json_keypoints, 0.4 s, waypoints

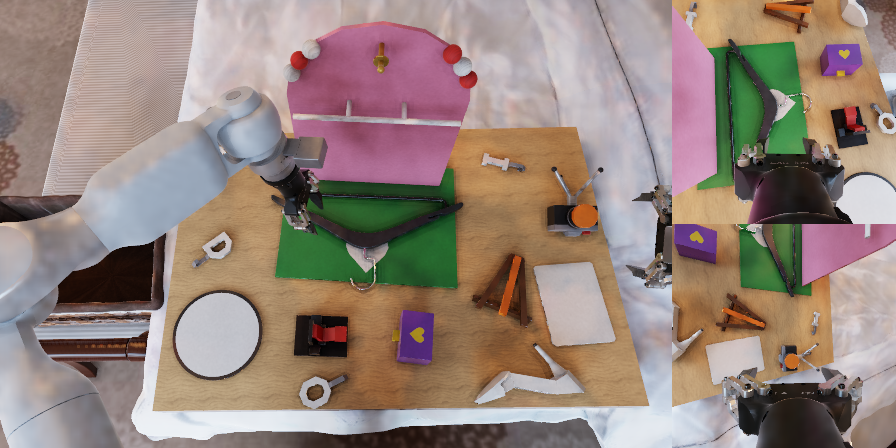R 520 -376 380, 46 7 -89, 89 5 46, 101. L 541 136 243, -4 -29 -96, -100 5 2, 57. Camera 167 26 1077, 40 8 -91, 14 -99 -2
{"right": {"points": [464.8, -384.8, 485.9, 466.1, -379.0, 351.6, 573.3, -373.3, 407.5]}, "left": {"points": [545.6, 170.9, 357.8, 503.0, 138.3, 243.8, 579.6, 134.4, 242.2]}}

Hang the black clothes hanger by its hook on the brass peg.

{"right": {"points": [464.8, -384.5, 485.9, 466.1, -378.9, 351.7, 573.3, -373.1, 407.5]}, "left": {"points": [578.7, 90.5, 250.8, 537.1, 62.5, 135.4, 612.8, 62.2, 133.1]}}
